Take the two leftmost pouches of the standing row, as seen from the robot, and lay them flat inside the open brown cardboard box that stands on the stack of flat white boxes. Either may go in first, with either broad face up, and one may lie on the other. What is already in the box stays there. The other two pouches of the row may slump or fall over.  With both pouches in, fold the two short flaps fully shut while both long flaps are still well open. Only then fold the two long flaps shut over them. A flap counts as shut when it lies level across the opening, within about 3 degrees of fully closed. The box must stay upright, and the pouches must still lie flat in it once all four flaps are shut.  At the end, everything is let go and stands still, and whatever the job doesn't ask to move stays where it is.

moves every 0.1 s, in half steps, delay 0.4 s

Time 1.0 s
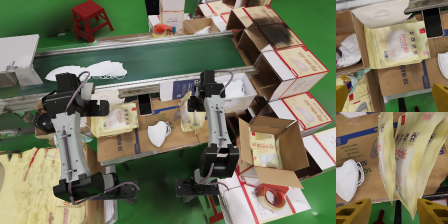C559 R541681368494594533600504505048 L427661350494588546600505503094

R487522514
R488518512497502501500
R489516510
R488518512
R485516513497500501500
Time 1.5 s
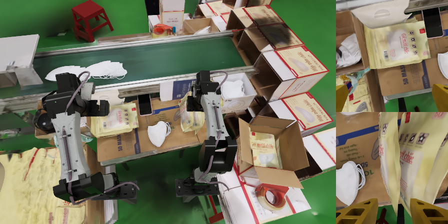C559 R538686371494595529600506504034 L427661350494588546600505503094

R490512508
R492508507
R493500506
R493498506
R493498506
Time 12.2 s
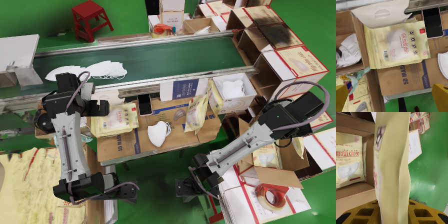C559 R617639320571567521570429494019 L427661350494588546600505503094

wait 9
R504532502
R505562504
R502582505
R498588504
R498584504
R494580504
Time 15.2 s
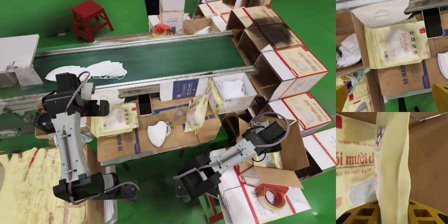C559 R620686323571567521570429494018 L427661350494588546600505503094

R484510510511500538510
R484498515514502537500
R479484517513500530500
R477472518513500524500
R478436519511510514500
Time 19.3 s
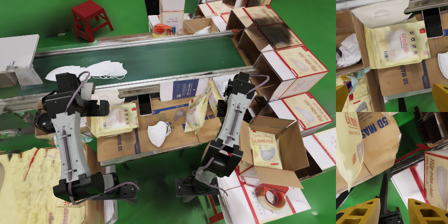C559 R572677355511598516597493479027 L427661350494588546600505503094

R456530520499502517500
R459530519499502517500
R463530514498502514500
R468526512498502514500
R472524509499500513500
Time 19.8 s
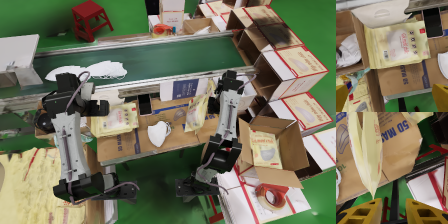C559 R562682362502599517598501479024 L427661350494588546600505503094

R474524508499500513500
R474524508498500510500
R474524508498498510500
R475524506498498510500
R481520503498500510500
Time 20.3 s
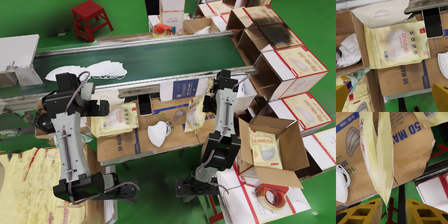C559 R557684366498598517597506478024 L427661350494588546600505503094

R487518501498500510500
R489516500499500508500
R489516500497498507500
R490516498497498507500
R490516498498498505500
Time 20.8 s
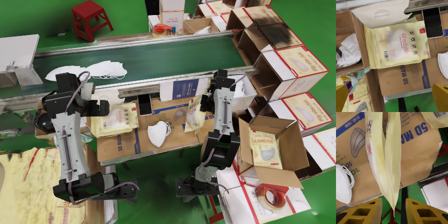C559 R554686367496598517597508478024 L427661350494588546600505503094

R492514499
R496506500
hold
hold
hold
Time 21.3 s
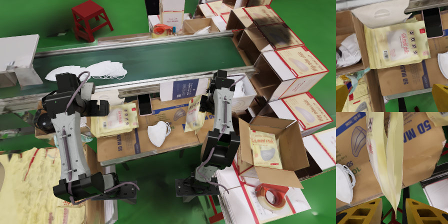C559 R554687367494599516597509478024 L427661350494588546600505503094

hold
R500524500
R500548500500502500500
R499554493
R500544491
R501520494502502501476
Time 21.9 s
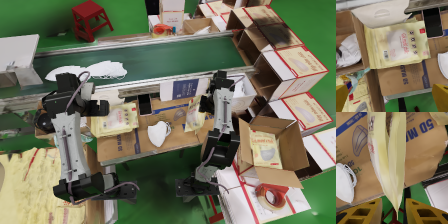C559 R553688367493598517597511478024 L427661350494588546600505503094

R500502496503502499476
R501490498504502500493
R501488498
R501488498
R501488498
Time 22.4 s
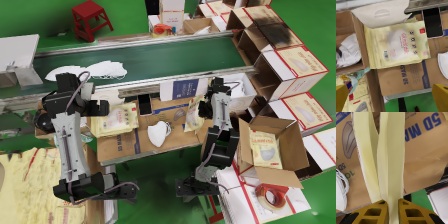C559 R553699367492599515597511478003 L427661350494588546600505503094

R496486498502500495500
R488484501501500492500
R482482505499500487500
R482480505499502482500
R483476508499504478500
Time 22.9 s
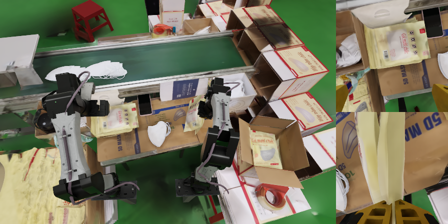C559 R553699367492599515597511478000 L427661350494588546600505503094

R485474513499506473500
R492476514500506476500
R501484513499506478500
R510492511498506484500
R516496509499506488500
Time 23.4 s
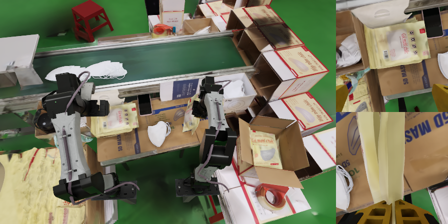C559 R545698367497599513598505480000 L427661350494588546600505503094

R518494508500504491500
R518494508501504494500
R521494507
R522494505501502498500
R522494505
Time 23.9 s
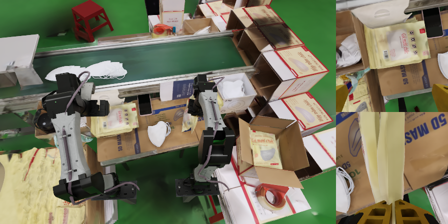C559 R543696368504599513598499479000 L427661350494588546600505503094

R522494505502502501500
R527496503502496505500
R535498505504490511500
R540502505505482518500
R538508504504476520500
R530508501502474516500
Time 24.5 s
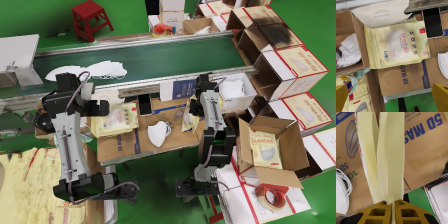C559 R545696368504599513597499477000 L427661350494588546600505503094

R522510501502472510500
R510510502499478506515
R505510502498484504515
R503510503497490503510
R505510502497494501500
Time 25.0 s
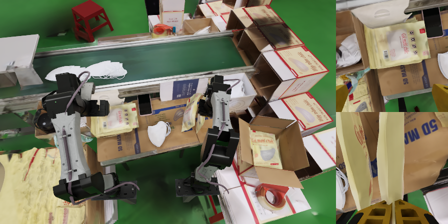C559 R553696368494598516598509483000 L427661350494588546600505503094

R507510503
R505510502
R506492501497500501508
R506472501497504501508
R484460510507510490512
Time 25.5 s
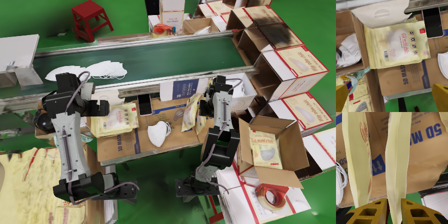C559 R553696368491598517599511491014 L427661350494588546600505503094

R467460520516514479508
R467468516514516478500
R473470507514518478508
R483478503512520479508
R483484503511518481500
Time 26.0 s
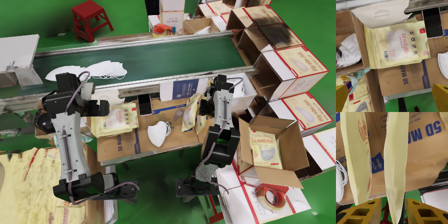C559 R552695369491599515599510491027 L427661350494588546600505503094

R487488499508518482500
R492486499509516484500
R494484499508514486500
R496484500510514487500
R494484499510512487500
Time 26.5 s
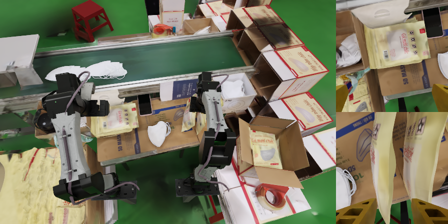C559 R544693371501598521599502487036 L427661350494588546600505503094

R494484499510512487500
R499484497509510489500
R505482498509510491500
R511484496506508492500
R508482497508506493500
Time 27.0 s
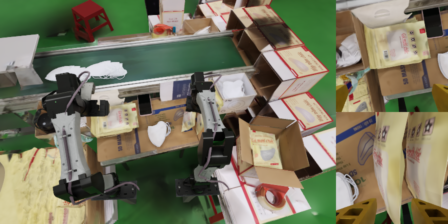C559 R540693372506597522598497483036 L427661350494588546600505503094

R508482497508506493500
R508482497508506493500
R506486496505504494500
R503492497
hold
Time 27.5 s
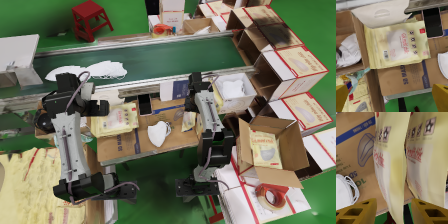C559 R540693372508597523598496481036 L427661350494588546600505503094

hold
hold
hold
hold
R498526504
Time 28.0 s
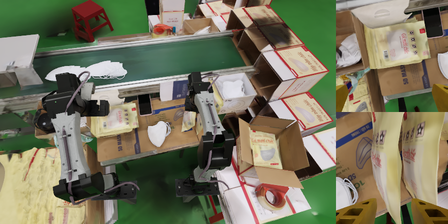C559 R540691372512596526597493479036 L427661350494588546600505503094

R499546506499502502500
R499554506
R501546507
R502540510
R504536511
R505536509
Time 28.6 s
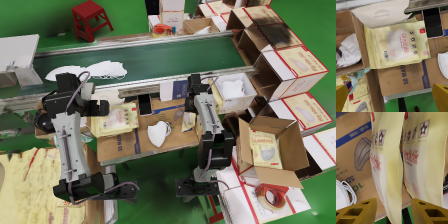C559 R540695373513596526597493478036 L427661350494588546600505503094

R506536507
R504534506
R504534506
R504534506
R504536506
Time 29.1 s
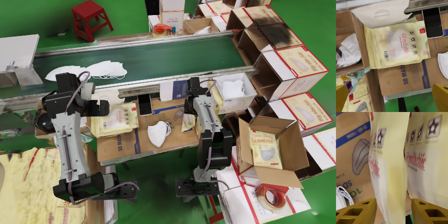C559 R540699374512595528597494478036 L427661350494588546600505503094

R505530504
R505526504
R505520504
R505520504
R505520504
